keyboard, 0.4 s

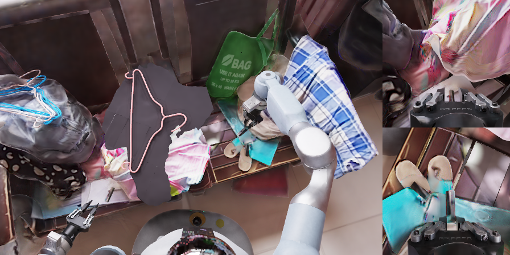R 252 1266 401, -9 97 -23, -63 13 77, 17. L -380 1189 62, 31 62 72, 92 0 -40, 27. Camera 1319, 0 95 30, 100 0 0

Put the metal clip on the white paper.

R> r8 x9 L> x1
